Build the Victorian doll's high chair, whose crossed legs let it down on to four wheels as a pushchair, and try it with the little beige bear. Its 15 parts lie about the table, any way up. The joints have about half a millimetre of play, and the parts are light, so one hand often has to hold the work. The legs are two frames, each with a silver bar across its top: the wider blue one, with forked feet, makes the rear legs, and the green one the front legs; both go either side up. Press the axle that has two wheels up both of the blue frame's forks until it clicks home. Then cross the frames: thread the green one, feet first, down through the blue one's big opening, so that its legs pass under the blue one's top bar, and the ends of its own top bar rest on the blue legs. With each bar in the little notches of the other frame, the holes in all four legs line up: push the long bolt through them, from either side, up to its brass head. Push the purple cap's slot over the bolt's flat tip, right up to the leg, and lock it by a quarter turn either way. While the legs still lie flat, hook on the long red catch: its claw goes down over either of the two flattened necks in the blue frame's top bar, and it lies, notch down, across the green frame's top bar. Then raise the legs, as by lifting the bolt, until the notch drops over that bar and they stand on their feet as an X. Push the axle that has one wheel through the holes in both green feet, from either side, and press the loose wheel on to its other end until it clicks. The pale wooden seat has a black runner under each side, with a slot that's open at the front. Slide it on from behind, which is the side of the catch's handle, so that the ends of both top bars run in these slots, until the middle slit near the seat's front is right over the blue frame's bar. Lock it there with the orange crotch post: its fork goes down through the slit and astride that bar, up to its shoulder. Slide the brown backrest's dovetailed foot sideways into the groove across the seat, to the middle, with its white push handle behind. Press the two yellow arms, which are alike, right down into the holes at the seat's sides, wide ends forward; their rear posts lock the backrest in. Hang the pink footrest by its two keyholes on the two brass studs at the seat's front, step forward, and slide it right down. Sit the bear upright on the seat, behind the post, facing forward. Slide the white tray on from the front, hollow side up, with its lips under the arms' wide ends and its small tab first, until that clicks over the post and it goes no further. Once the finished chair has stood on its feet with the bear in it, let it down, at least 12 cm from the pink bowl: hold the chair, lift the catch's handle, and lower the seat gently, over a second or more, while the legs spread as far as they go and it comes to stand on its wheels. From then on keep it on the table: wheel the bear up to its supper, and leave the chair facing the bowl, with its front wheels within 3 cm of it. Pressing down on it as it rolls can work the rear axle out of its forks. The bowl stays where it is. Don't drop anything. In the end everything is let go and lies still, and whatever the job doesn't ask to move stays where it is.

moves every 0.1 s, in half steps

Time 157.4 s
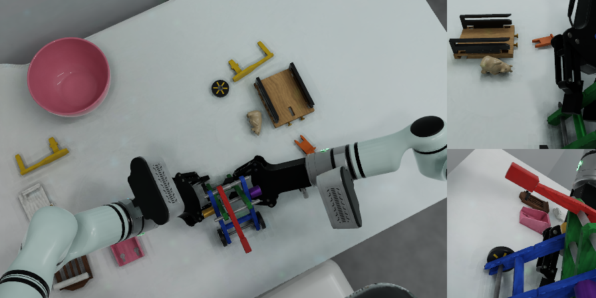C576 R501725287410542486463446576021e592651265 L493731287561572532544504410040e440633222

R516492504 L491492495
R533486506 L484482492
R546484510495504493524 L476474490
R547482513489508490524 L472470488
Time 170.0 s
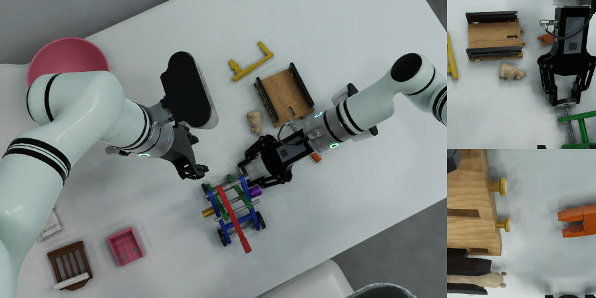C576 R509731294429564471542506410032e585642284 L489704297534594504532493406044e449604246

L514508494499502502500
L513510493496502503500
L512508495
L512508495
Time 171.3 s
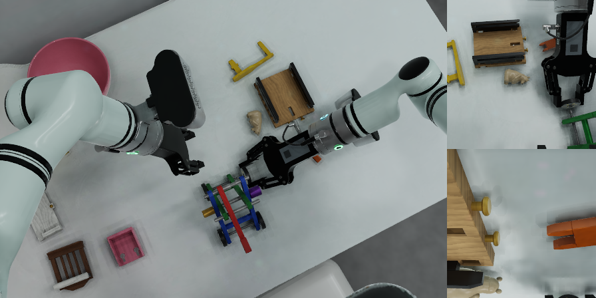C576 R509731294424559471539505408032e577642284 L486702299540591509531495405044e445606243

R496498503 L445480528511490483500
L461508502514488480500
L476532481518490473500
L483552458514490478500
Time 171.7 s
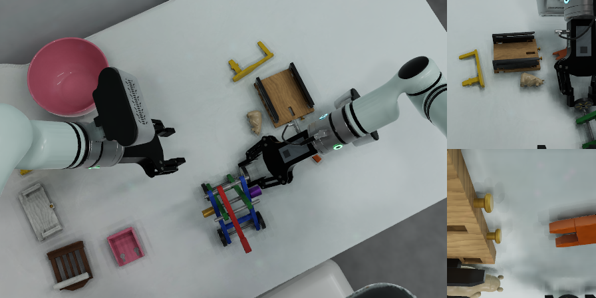C576 R509731294424558471539505408032e575642285 L479704299552582521536501407044e436613234

L500556455509490482500
L517552453510494485500
L519554454506494488500
L524554454506496488500
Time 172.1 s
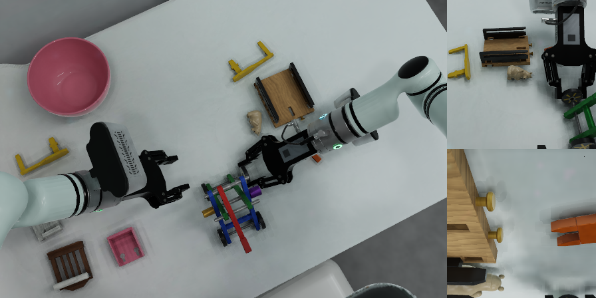C576 R509731294424558471539505408032e575642285 L480713291558576528539503408044e431622223

L524548461505496489500
L529546465505494489500
L529540474505496491500
L522530482501496494500
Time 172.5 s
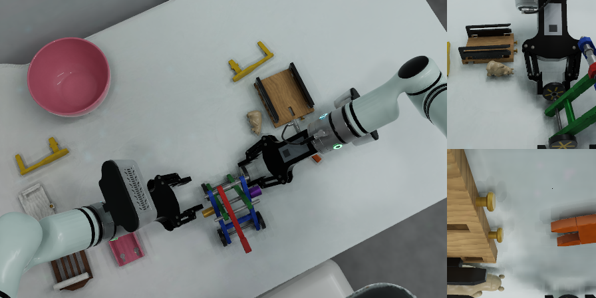C576 R509731294424558471539505408032e575642285 L486723284563571532541505409044e434632216

L518524500
L518522509
L520520510
L518514509
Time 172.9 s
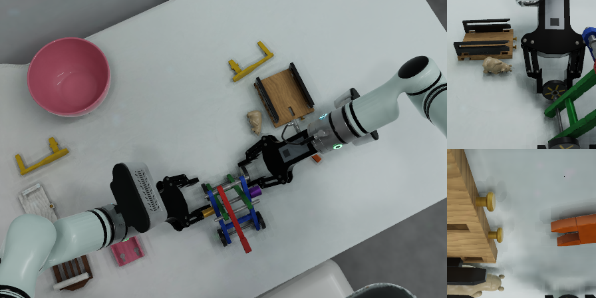C576 R509731294424558471539505408032e575642285 L489728285563571533542505409044e438635217

L514510507
L512508506
L510508507
L510510507
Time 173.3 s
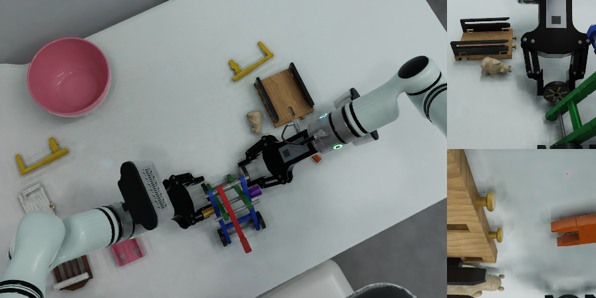C576 R509731294424558471539505408032e575642285 L491730286563571533542505409044e441636218

L510510507
L509506505
L505500503
hold
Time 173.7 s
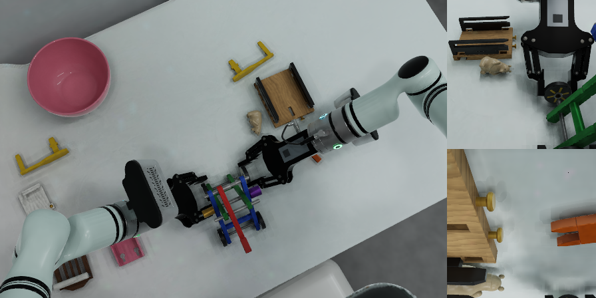C576 R509731294424558471539505408032e575642285 L493731287563570533542504409044e443637220

L500500500501500498460
L499500502500500500460
L500500500500500500468
L500500500502502501468
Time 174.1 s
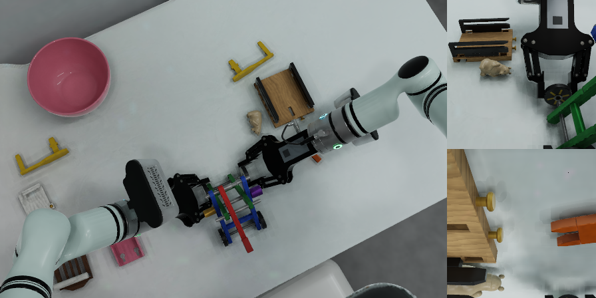C576 R509731294424558471539505408032e575642285 L493731287563570533542505409032e443637220

L498500499500500500469
hold
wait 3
R496500498500500500490
R493500496
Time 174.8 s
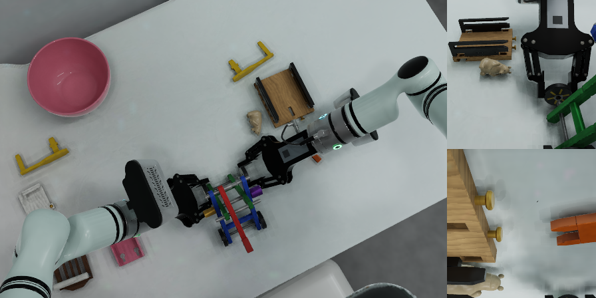C576 R509731294424558471539505408032e575642285 L493731287563570533542504409032e443637220

R489500495
R487500495
R493500496
R497498496e522504496
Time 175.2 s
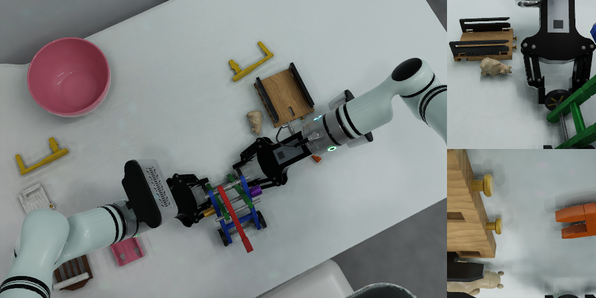C576 R507731293424558471539505408032e576642284 L492731287563570533542504409032e443637220

Re520504497
hold
Re497500501
Re487498503
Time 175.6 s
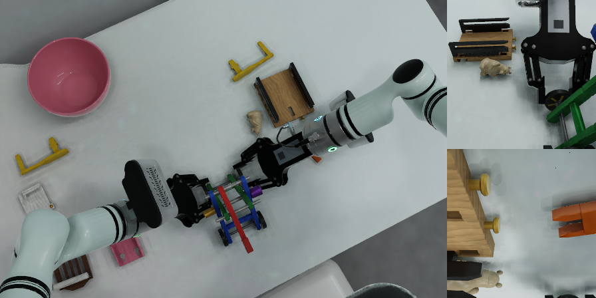C576 R507731293424558471539505408032e579643283 L493731287563570533542504409032e443637220

Re487498503
Re487498503
R495500497
R489500495
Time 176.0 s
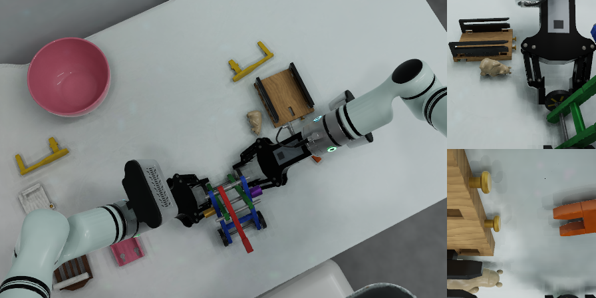C576 R507731293424559471539505408032e579643283 L493731287563570533542504409032e443637220

R488500494
R486498493e495502497
R491498495498498504490e477500502
R493498496e460496504
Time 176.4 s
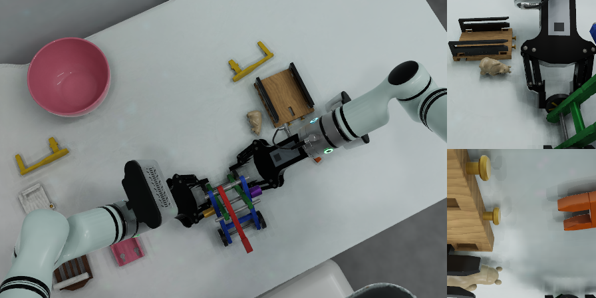C576 R505731293424558471540506408032e577643283 L492731287563570533542505409032e443637220

R495498497e471496503
R496498498498500504490
R496498498
R495498497500500500490
